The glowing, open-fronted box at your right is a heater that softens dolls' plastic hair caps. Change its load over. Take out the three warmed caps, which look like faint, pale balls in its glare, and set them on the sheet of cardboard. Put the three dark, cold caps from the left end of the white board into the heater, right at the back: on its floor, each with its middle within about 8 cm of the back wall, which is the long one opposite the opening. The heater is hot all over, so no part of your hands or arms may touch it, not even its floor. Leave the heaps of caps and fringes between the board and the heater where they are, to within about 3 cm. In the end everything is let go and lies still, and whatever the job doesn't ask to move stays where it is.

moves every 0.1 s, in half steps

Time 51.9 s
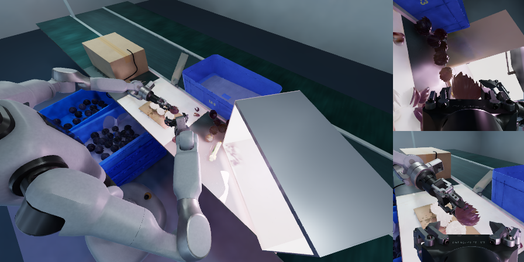C554 R470674408472538588595500530091e495640252 L471680418586521453503407463053e329628423

hold
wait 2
L504492480
L508484461
L514472437
L516468427e490480506
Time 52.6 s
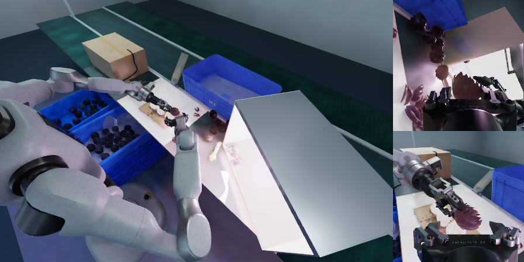C554 R470674408472538588595500530091e495640252 L473677411586522454503407463053e328627423

L514468431e494476508
L509476441
R500500500500500500460 L503486465
R500500500500500500460 L501492483
R500500500500500500460 Le502486506
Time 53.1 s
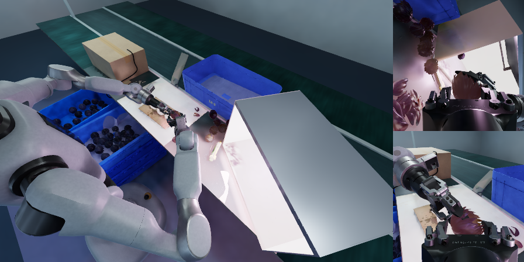C554 R470674408472538588595500530059e495640252 L475673402586521453503407463053e327624424

R500500500500500500460 Le502486506
R500500500500500500460
R499500499500500500460
R499500499500500500460
hold
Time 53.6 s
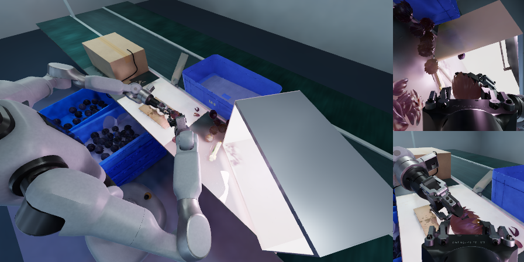C554 R470674408472538588595500530055e495640252 L475673402586521453503407463053e327623425

L500500500500500500528
L499500499500500500528
L496500501500500500524
L493500504500500500508
R511490474 L469494517e481472506
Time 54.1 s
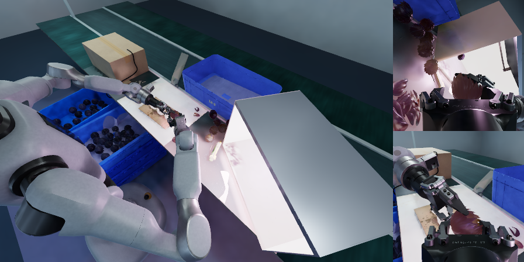C554 R470673407472538588595501530055e495638250 L473672402586521453502407463079e325622425

R520480450 L449490527e464462505
R539474420500508500490 L422488545501498501500
R548472404500512500490 L405486550503496500500
R569490393496524498490 L389492556506492500500
R582502397496534498490e472426394 L385498554507490502500
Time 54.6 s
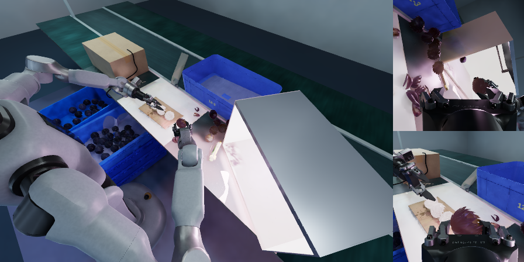C554 R483669386484539591599501517055e494624230 L451669415588522458504408461079e308612422

R584516396496540498490e470422406 L384506553507486502500
R585520397494542500490 L384510553508484500500
R585524397494542500490 L381512550510484502500
R588524400494542500490 L382512551508484503500
R585526400493542501490 L388510549508484503500
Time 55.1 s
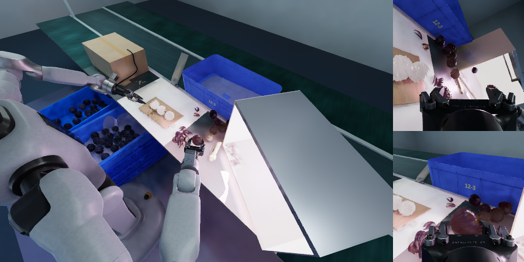C554 R506673362519541589598501478055e489602215 L422670430593525473511412455079e287602412

R587526399493542501490 L392512548508484503500
R587526399494542502490 L413510537505488503500
R587526399494542502490 L429510531504490502500
R588526400496542501490 L462506518
R588524400496542501490 L483508507
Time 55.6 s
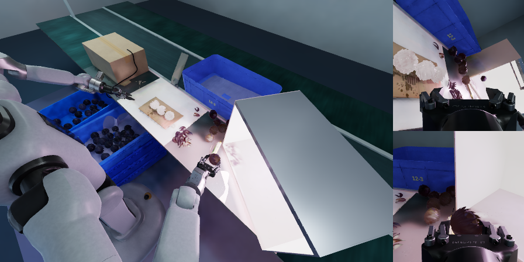C554 R528679337550545574582501443055e487587213 L405671438595527483516414452079e278596405

R591526398494542502490e502464509 L499504499
R594522398494542502490e504472510 L499504499
R598522402496542501490
R600520405497542500490
R607522413497540503490
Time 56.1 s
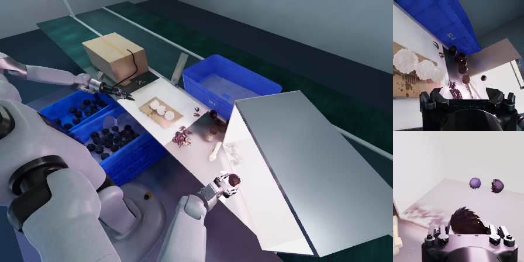C554 R552685312572549549556501417055e487584214 L405671438595527483516414452079e278596406

R612522424499538501490
R627516441500536500490
R630520451500532500490
R638514466501528499490
R640516474501526499490
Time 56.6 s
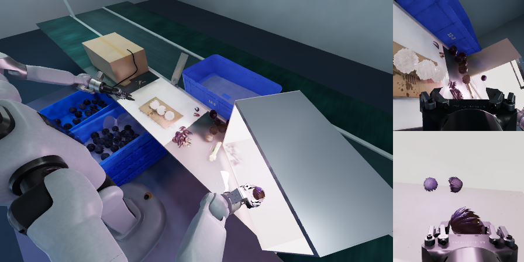C554 R582692300581552527532500405055e488600214 L405672438595527483516414452079e278596406

R642516488503522497490
R643516496503518497490e498638542
R643516501503516497490e503636564
R643518498504518499490
R639524502503516500490
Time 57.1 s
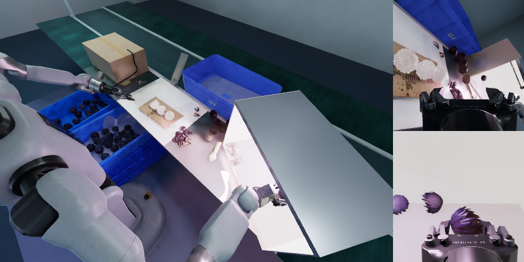C554 R615698301585551517520500402055e490629228 L405672438595527483516414452079e278596406

R637526504503516500490
R615536502503512500490
R592542501503506500490
R561544494
R542538493
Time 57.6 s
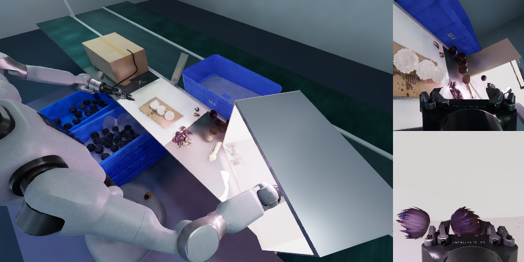C554 R638707303585550514515501401055e497638255 L405672438595527483516414452079e278596406

R522522494499504501537
R510508496500504500537
R504500499500502500533
R501502501500500500515
hold
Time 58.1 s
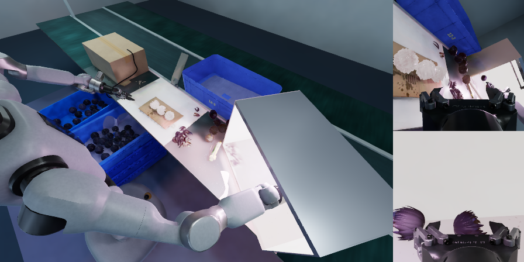C554 R640709302585551512513501401090e497638259 L405672438595527483516414452079e278596406

hold
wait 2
R479480497
R456462493
R425444494
R404436500
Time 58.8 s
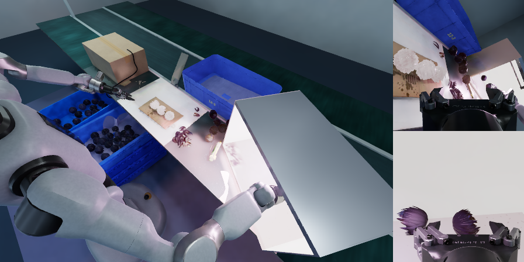C554 R630701300586551510511501401090e494637244 L405672438595527483516414452079e278596406

R379448511
R367458516
R359472522e462468416
R359474522e466466429
R359478519
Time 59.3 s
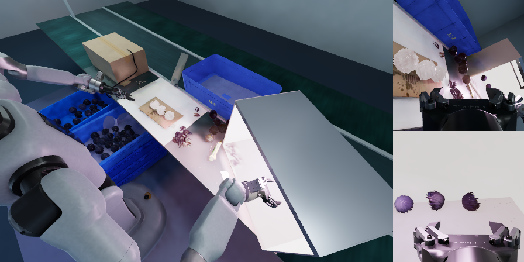C554 R598693302586550511512501401090e486628221 L405672438595527483516414452079e278596406

R360476517
R360476517
R359478519
R363480518e490468477
R369480518e488480481
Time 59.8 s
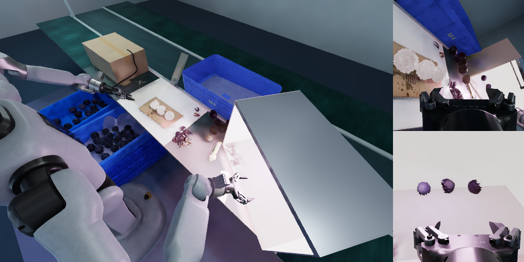C554 R565687304586550511512501401090e483617213 L405672438595527483516414452079e278596406

R394482514
R414486512
R454492506
R481500503
hold
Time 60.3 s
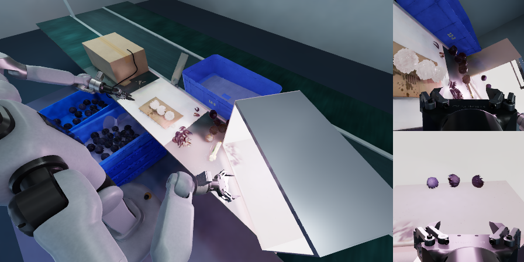C554 R551684306585550512514501401090e482615211 L405672438595527483516414452079e278596406

hold
hold
hold
hold
hold
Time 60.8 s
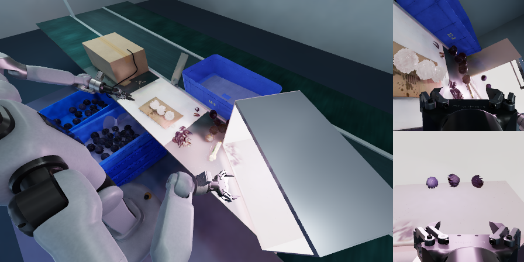C554 R551684306585550512514501401090e482615211 L405672438595527483516414452079e278596406

hold
hold
hold
hold
hold
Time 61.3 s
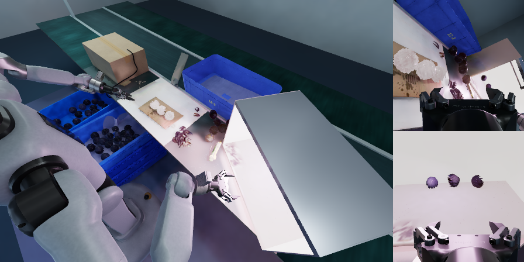C554 R551684306585550512514501401090e482615211 L405672438595527483516414452079e278596406

done
